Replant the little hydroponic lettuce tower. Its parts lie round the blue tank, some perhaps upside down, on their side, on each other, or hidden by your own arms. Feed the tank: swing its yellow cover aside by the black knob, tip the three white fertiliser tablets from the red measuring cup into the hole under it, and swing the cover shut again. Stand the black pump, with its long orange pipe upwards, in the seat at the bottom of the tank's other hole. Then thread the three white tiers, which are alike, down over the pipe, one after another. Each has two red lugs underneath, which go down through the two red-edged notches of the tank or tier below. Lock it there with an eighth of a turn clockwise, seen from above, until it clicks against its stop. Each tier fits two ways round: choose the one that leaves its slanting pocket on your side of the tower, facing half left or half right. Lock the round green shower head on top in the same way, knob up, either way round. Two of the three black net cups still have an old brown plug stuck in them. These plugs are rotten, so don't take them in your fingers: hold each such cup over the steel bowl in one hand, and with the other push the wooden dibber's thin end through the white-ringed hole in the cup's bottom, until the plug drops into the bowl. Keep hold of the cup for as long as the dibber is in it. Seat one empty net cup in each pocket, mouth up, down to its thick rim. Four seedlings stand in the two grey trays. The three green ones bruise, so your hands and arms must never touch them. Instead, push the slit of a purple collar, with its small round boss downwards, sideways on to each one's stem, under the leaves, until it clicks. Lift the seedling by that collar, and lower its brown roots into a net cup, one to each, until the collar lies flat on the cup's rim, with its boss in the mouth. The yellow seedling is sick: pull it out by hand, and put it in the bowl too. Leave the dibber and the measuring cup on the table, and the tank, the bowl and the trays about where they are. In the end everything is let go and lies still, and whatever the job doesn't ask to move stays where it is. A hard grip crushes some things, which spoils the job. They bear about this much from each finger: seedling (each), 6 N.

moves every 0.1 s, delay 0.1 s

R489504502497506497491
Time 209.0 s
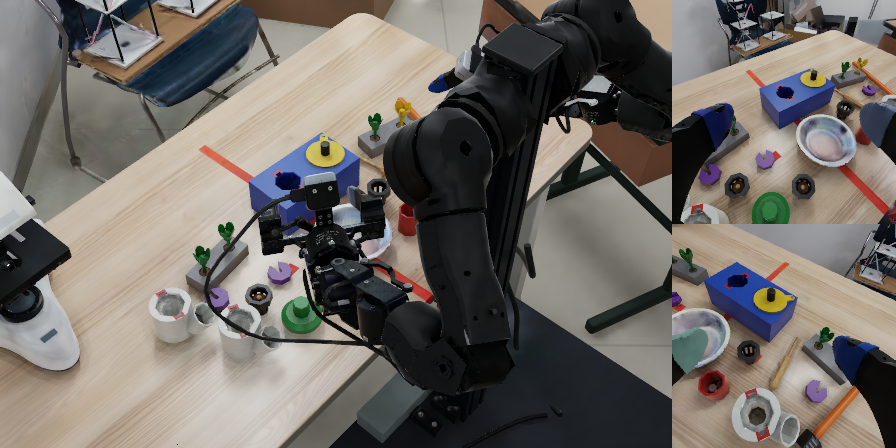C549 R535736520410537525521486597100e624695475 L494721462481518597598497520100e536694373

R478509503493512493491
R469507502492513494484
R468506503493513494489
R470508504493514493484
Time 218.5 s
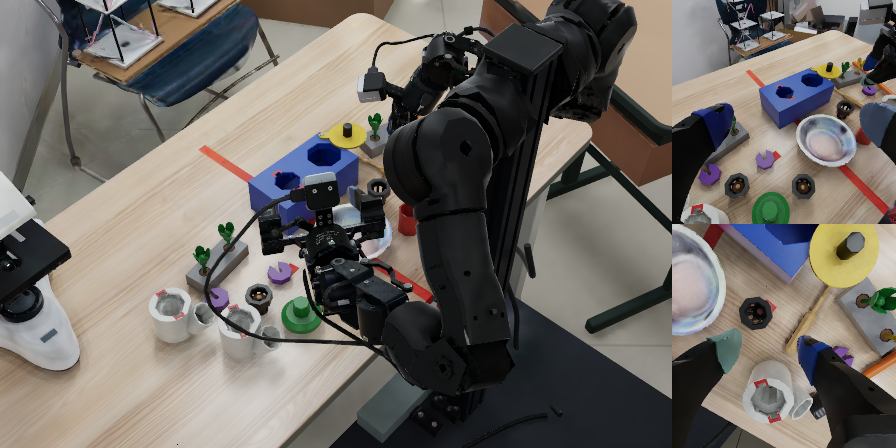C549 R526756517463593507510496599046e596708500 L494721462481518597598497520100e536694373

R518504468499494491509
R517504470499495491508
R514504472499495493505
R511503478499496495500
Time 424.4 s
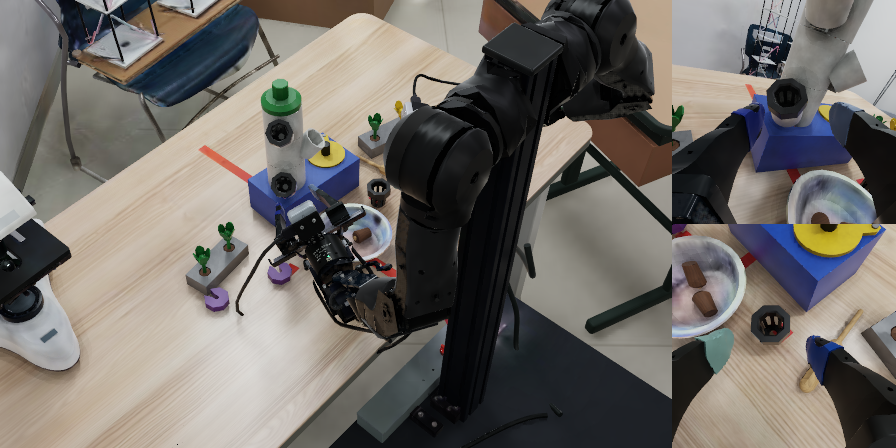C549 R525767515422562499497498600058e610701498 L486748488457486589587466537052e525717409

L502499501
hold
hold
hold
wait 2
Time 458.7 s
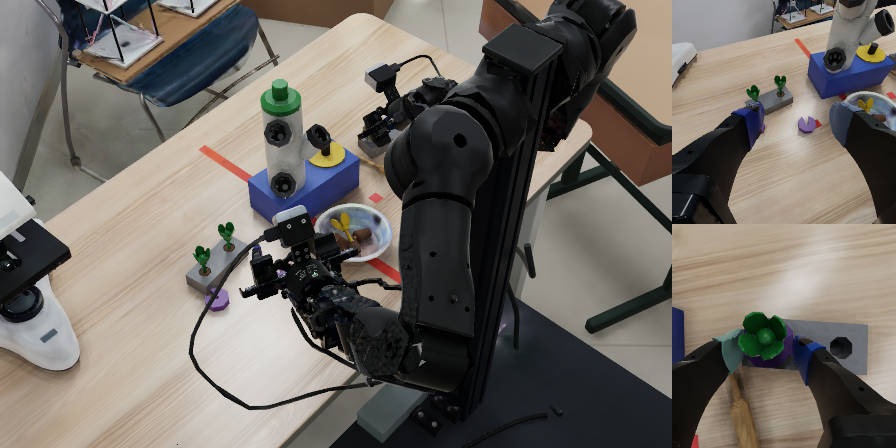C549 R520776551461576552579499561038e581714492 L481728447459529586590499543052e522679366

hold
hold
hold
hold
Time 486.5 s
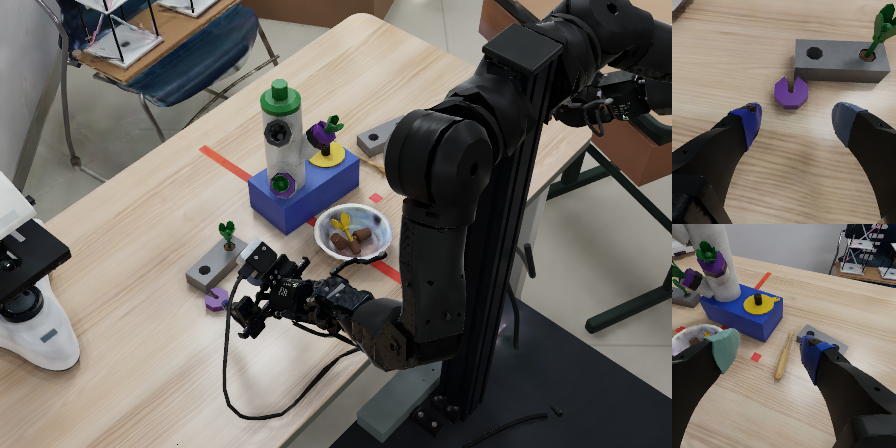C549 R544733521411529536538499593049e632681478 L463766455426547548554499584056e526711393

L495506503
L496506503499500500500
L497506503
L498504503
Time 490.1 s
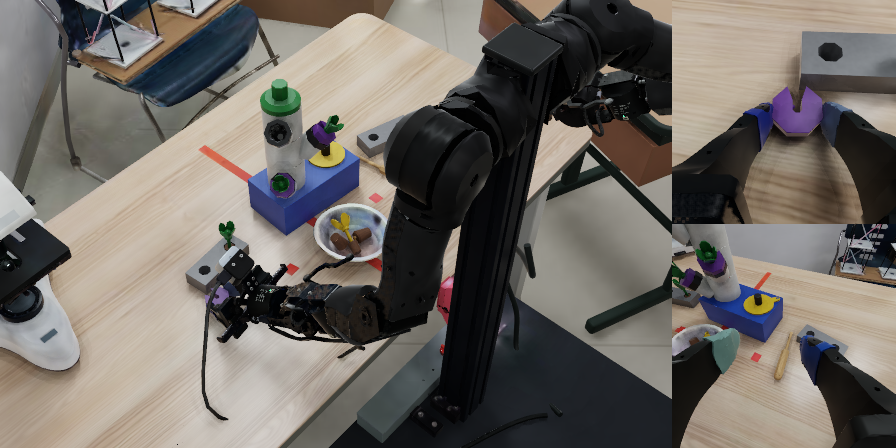C549 R544733521411529536538499593049e632681478 L454777461426548548554499584037e518715406

L503472502499503501490
L509469510500507501490
L515478520501513501490
L519491525500516500490
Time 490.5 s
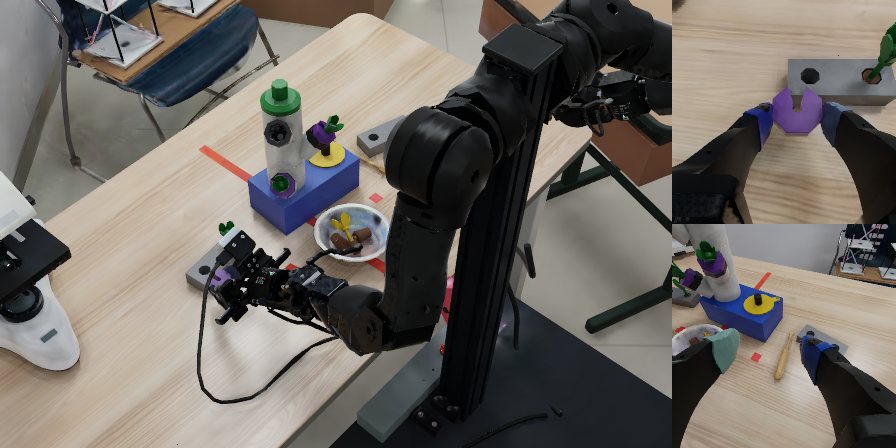C549 R544733521411529536538499593049e632681478 L456767463429548552560500580037e519713400

L514500516499511499490
L510500514500510500490
L509500514500510501490
L510502514499510501490
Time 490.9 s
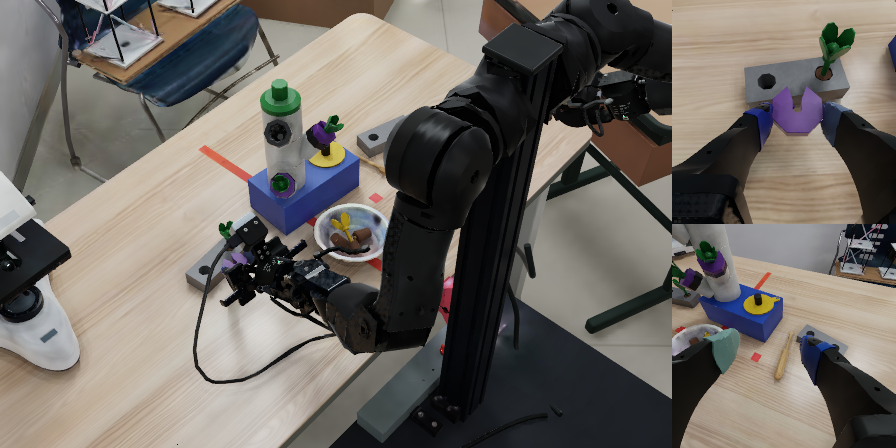C549 R544733521411529536538499593049e632681478 L462767470440549563572500569037e518713399

L507502510499507500490
L501502508500504500490
L497503506
L496503506
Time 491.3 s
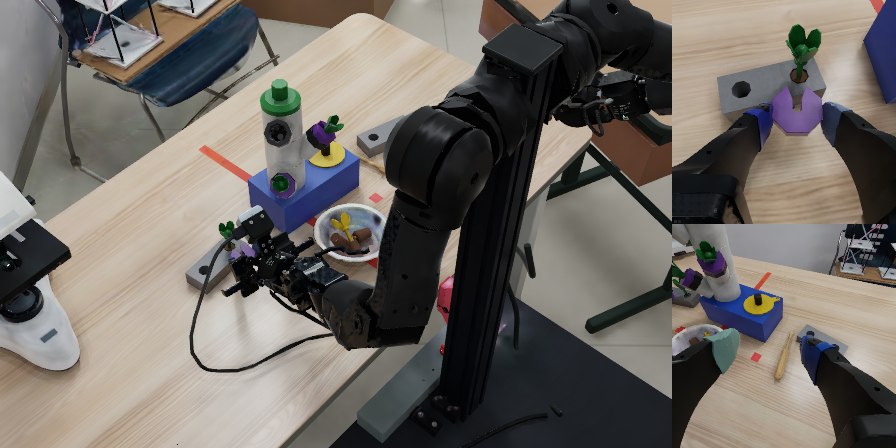C549 R544733521411529536538499593049e632681478 L464768474445549568578501563037e516713401

L498503507
L498502507
L497503506500501500490
L498502505
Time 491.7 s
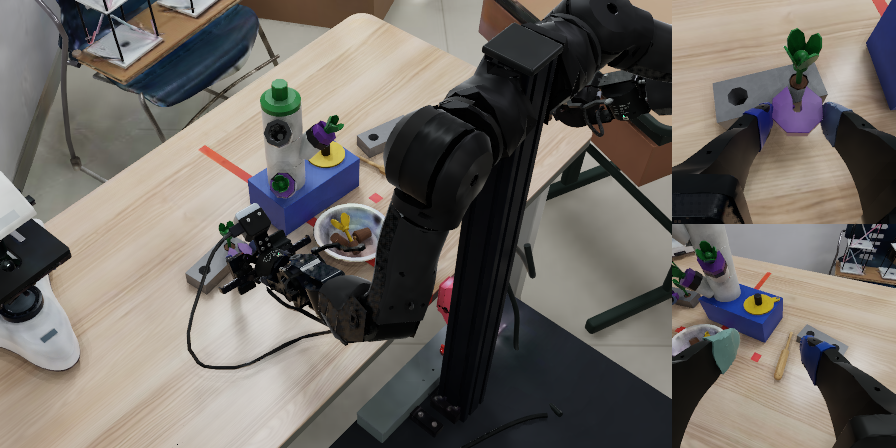C549 R544733521411529536538499593049e632681478 L463769476445549568578501562037e515714403

L498501502
hold
hold
hold
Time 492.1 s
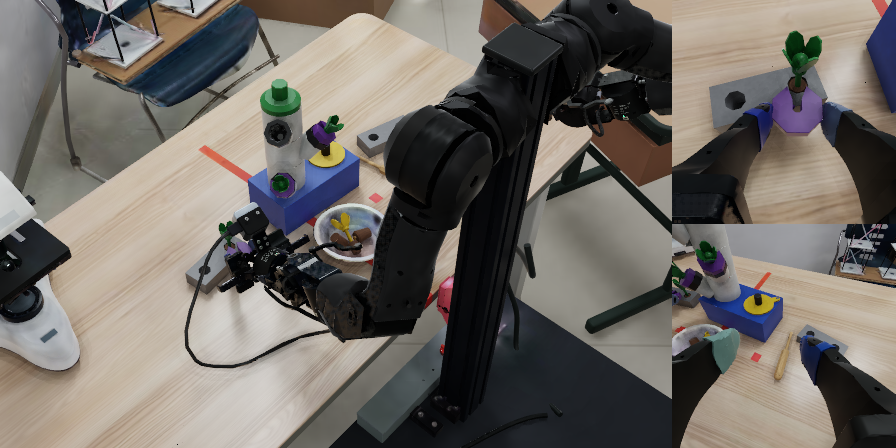C549 R544733521411529536538499593049e632681478 L463769477446549568578501562037e514714405

L499501503
L498502505
L498502505
L497502505499500499490
L496502506
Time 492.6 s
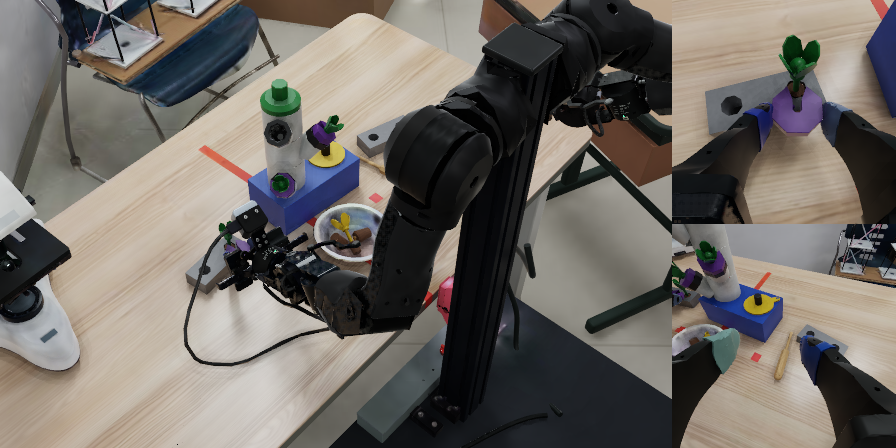C549 R544733521411529536538499593049e632681478 L462770479446549568579501562037e514714406

L496501505
L497501504
L497501505
L497500505
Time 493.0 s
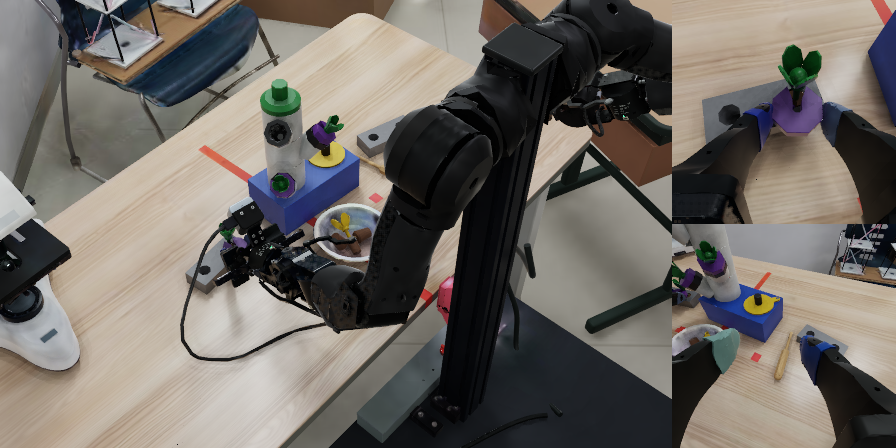C549 R544733521411529536538499593049e632681478 L461770481446549568579500562037e513714409

L496501505
L496501505
L496501504
L497500504
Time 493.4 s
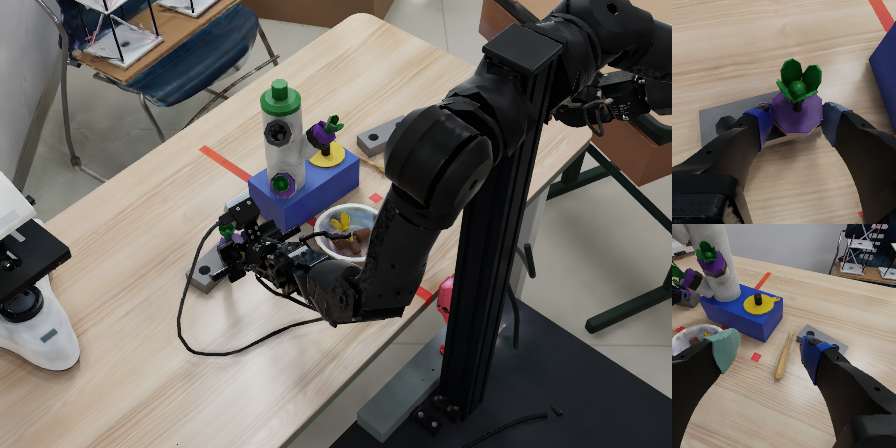C549 R544733521411529536538499593049e632681478 L459770483446549568578500562037e512714411

L497501504
L497500506
L496500506
L498500503
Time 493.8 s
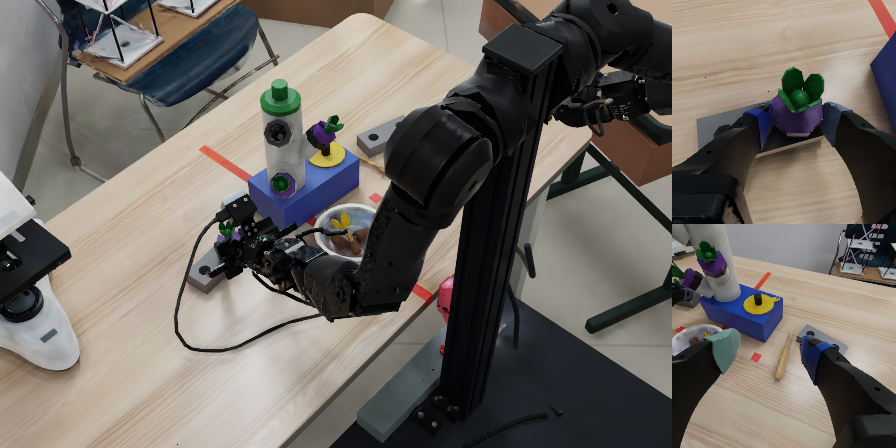C549 R544733521411529536538499593049e632681478 L458770485446550568578500562037e511714413

hold
hold
hold
L500497497
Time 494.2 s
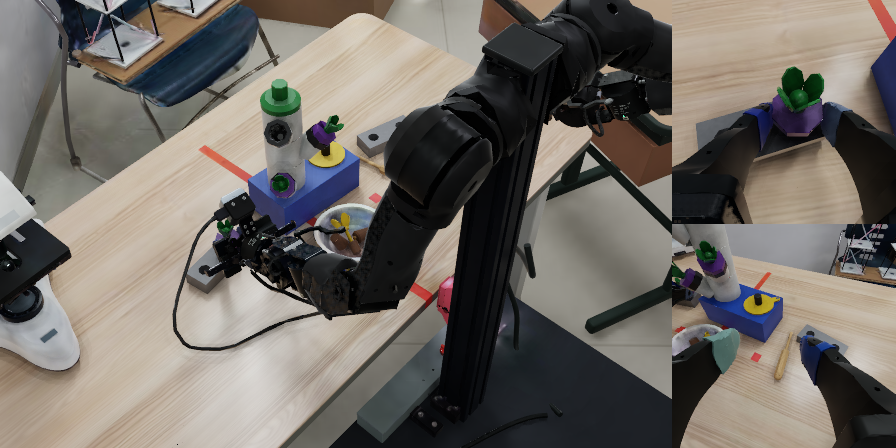C549 R544733521411529536538499593049e632681478 L458770485446550568578500562037e510714414

L500494495
L500488496
L500486497
L498481498
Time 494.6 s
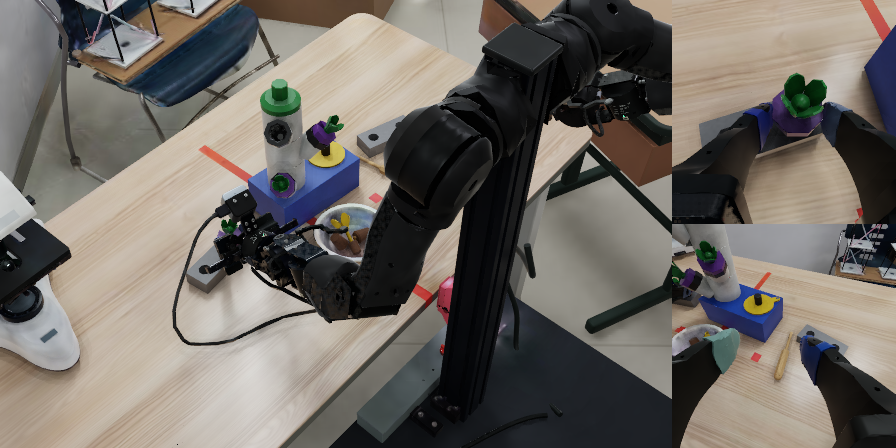C549 R544733521411529536538499593049e632681478 L459767485448550569580500560037e510714411

L497480497
L495474493502499500490
L494468490504500500490
L503458493510501501490
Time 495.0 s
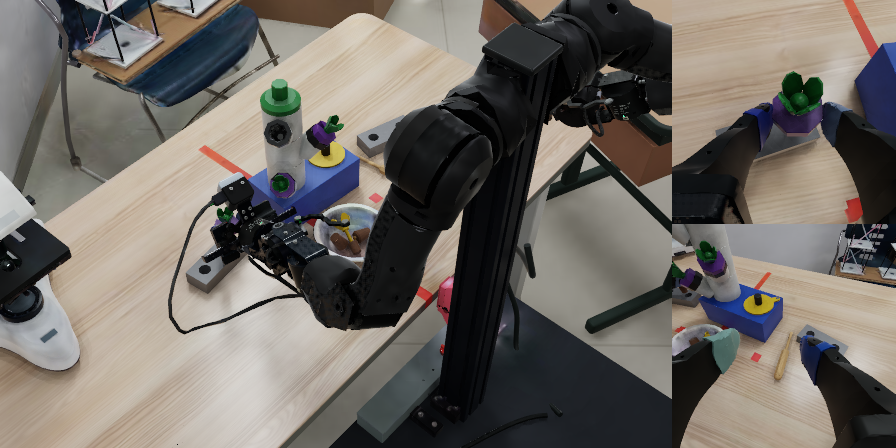C549 R544733521411529536538499593049e632681478 L458759484448550569580499561037e511713406

L515453500516503502490
L523452503519505501490
L523453503519505500490
L521452501519504501490
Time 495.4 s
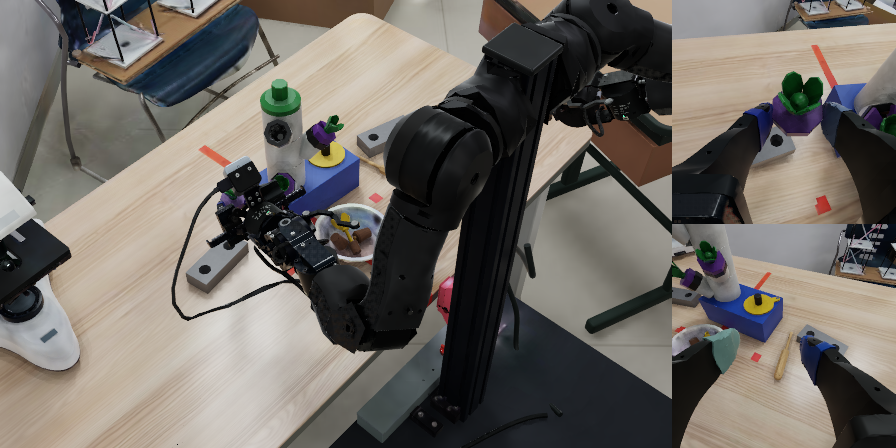C549 R544733521411529536538499593049e632681478 L463741483451533580582488556037e513711397

L522452502519505501490
L523453502519505501490
L522453502519505501490
L522454502519505500490
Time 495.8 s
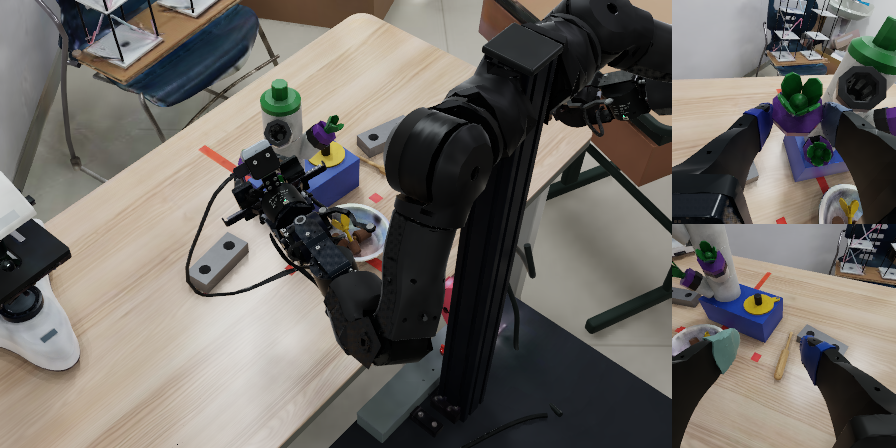C549 R544733521411529536538499593049e632681478 L472723485456510589586476545037e518709391

L522453501519504500490e515500496
L514473503512502500490e511503502
L506493505505501500490
L502504505
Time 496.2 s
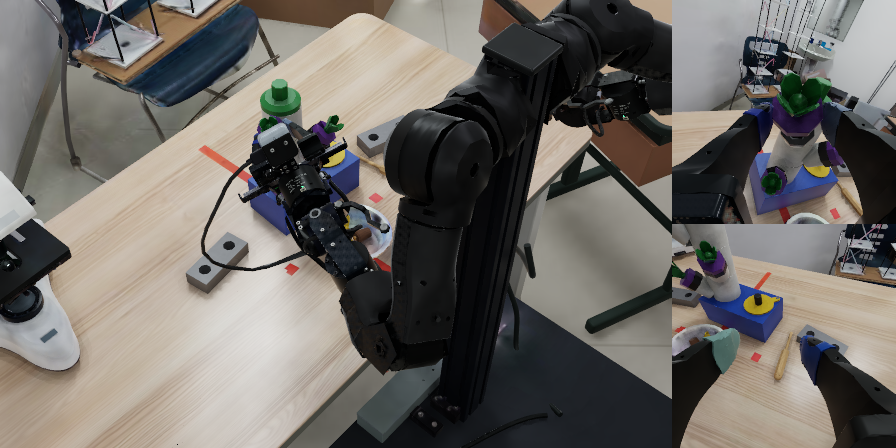C549 R544733521411529536538499593049e632681478 L479710486461492592588468535037e522709390

L502504506
L501504506502500500490
L500504506
L500503503
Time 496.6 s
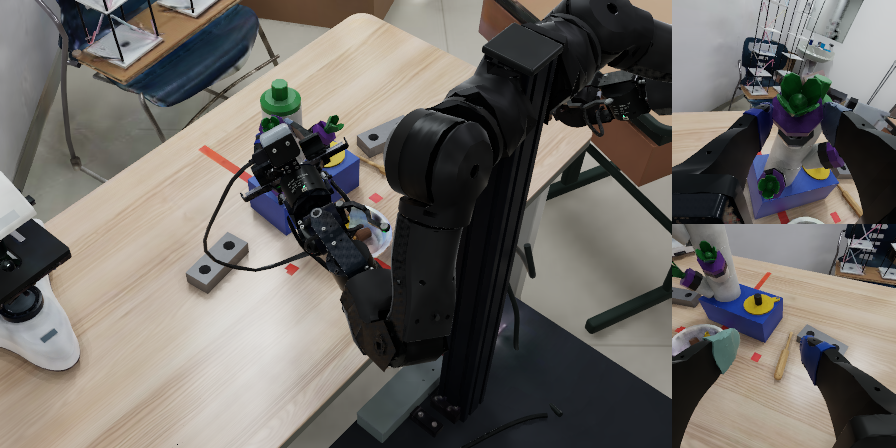C549 R544733521411529536538499593049e632681478 L480711488461490592588468534037e522710392

hold
hold
hold
L500501502500501500490
L500503505500503500490
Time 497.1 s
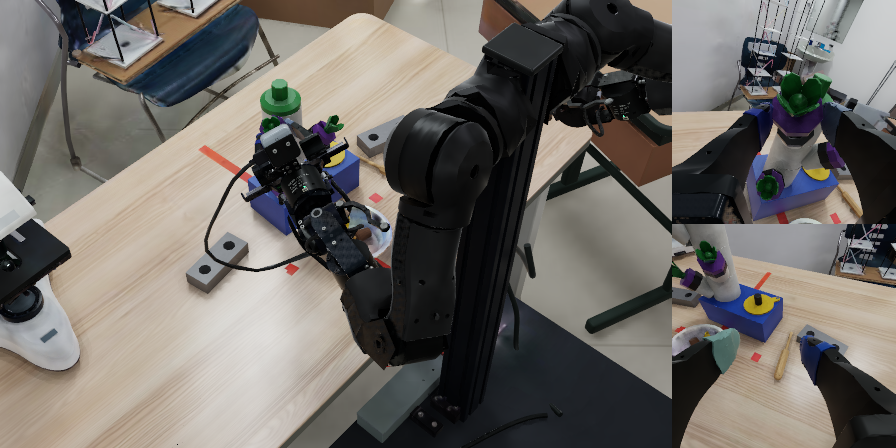C549 R544733521411529536538499593049e632681478 L480712488461490592588468534037e522711393

L500503505
L500505504
L501506505
L501505504
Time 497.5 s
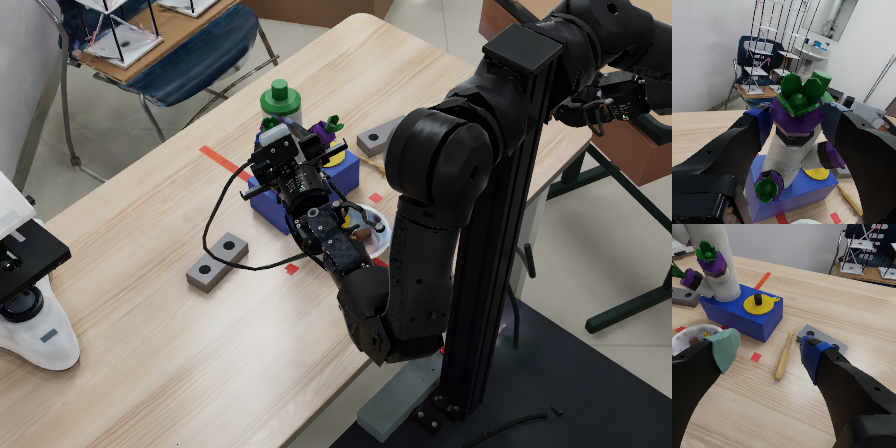C549 R544733521411529536538499593049e632681478 L480713490463490593589468532037e521711394

L500504504
L500504504
L501504504
L501505504
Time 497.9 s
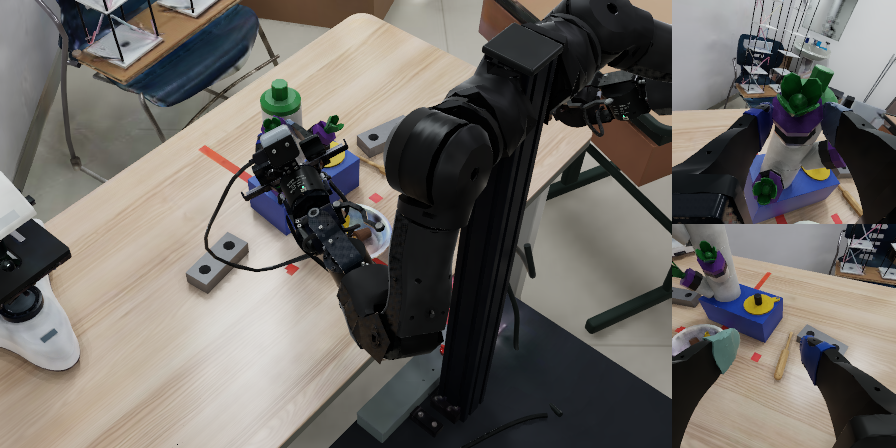C549 R544733521411529536538499593049e632681478 L480715492463490593589468532037e521712396

L500505505
L500505504
L500504504
L501505504
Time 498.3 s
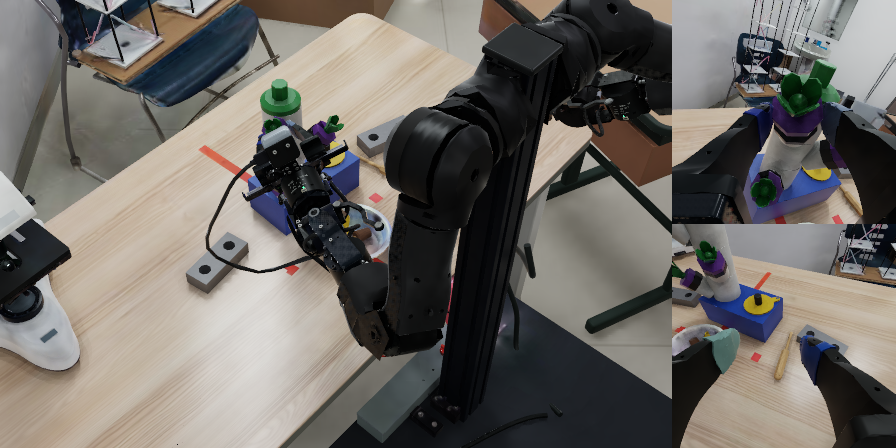C549 R544733521411529536538499593049e632681478 L480717493463490593589467532037e521713398

L501504504
L501504503
L500504504
L500505504
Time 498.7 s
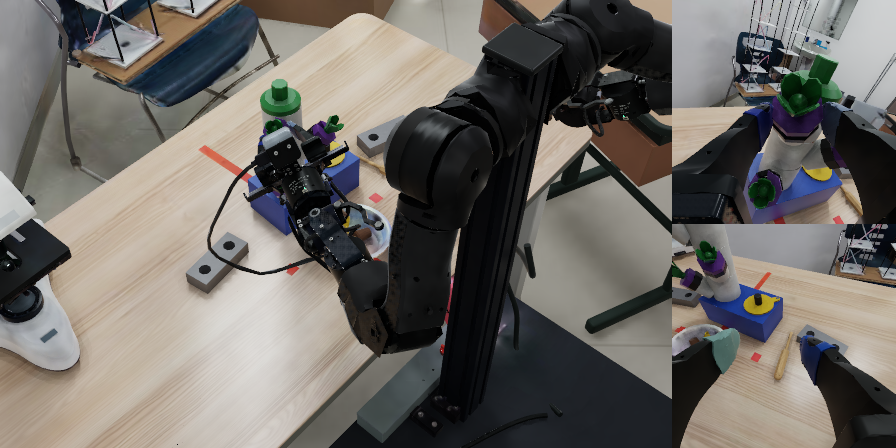C549 R544733521411529536538499593049e632681478 L480719495463490593589467532037e521714399

L500504504
L500502502
hold
hold
